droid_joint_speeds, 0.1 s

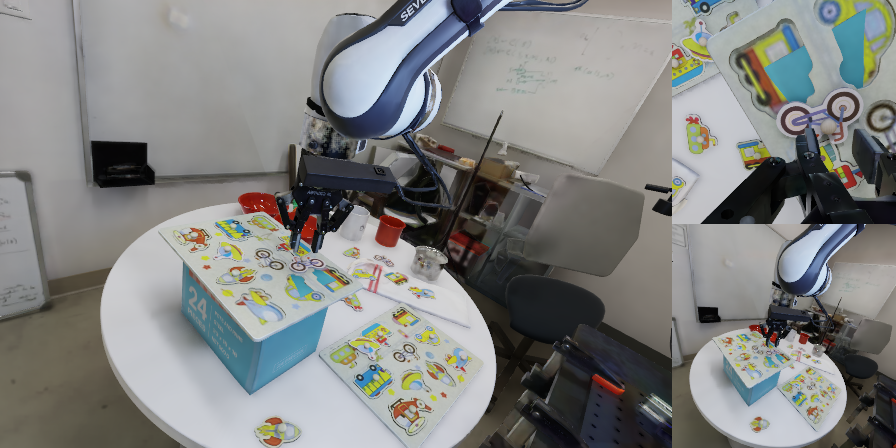R joints 19 32 -6 -114 5 144 37, 590 139 206, -1 0 -100, 44 90 0, 31. Camera 254 499 485, 56 -72 -42, -69 -68 24

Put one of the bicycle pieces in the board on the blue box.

[0.01, 0.07, 0.00, 0.02, 0.03, 0.04, 0.08, 0.65]
